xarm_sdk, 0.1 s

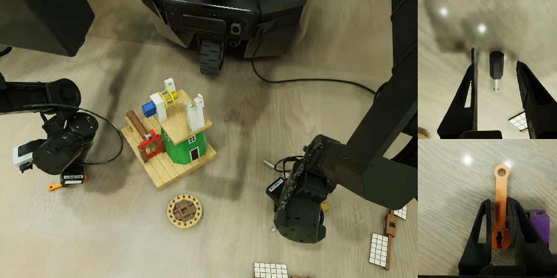R 290 -240 21, 29 -41 -86, -82 -57 -1, 18. L 253 265 20, 1 0 -100, 58 81 1, 36. Camera 516 163 642, -56 -14 -82, -25 97 0
right.set_servo_cartesian([289.6, -239.6, 21.0, -179.6, -30.3, -55.3])
right.set_gripper_position(149)
left.set_servo_cartesian([252.6, 264.8, 19.6, 179.7, 0.4, 144.5])
left.set_gripper_position(302)

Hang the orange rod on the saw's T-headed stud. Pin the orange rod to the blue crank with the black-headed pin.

right.set_servo_cartesian([290.4, -244.0, 17.0, -179.5, -30.4, -55.7])
right.set_gripper_position(146)
left.set_servo_cartesian([252.5, 265.5, 15.6, 179.6, 0.5, 144.4])
left.set_gripper_position(295)
